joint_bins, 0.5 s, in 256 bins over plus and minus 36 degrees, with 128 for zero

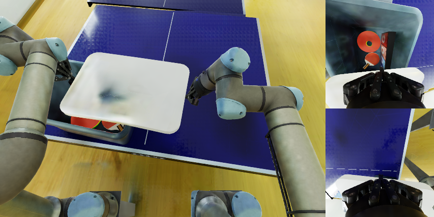R joints 87 -107 109 -105 -71 -80, 428 -103 330, 21 32 -92, -97 20 -15, 1. L joints 100 -81 82 -92 -112 114, 541 437 327, 7 -36 -93, 97 -20 15, 0. Camera -3 5 979, 50 1 -87, 0 -100 -1

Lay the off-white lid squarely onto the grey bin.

144 135 125 119 124 145 0 138 137 117 135 128 140 0
